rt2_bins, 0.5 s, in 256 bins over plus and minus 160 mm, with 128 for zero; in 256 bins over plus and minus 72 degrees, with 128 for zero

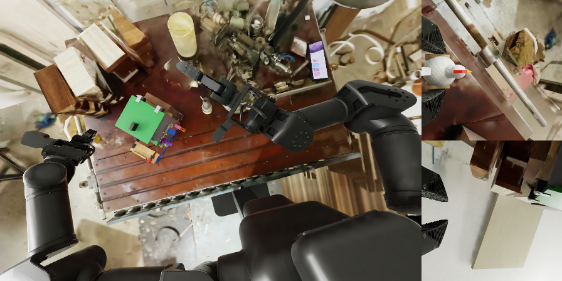R 509 167 320, 73 68 -4, -17 24 95, 28. L 443 709 34, 33 39 -86, 76 -65 0, 48. Camera 288 136 700, 1 1 -100, -25 -97 -1

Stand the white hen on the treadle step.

0 128 128 128 128 128 128 175 127 126 148 128 129 123 247
